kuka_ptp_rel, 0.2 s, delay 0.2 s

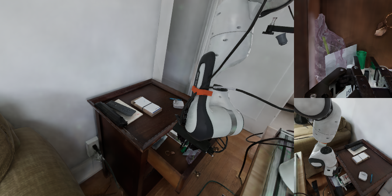R joints -18 56 16 -147 23 211 55, 352 -22 -86, 11 1 -99, 99 7 11, 23. Camera 182 462 451, 58 -63 -52, -70 -71 9

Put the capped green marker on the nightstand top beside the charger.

PTP_REL {A1 0.25, A2 -0.10, A3 -0.27, A4 -0.06, A5 -0.45, A6 -0.11, A7 0.54}
GRIP(22.5)
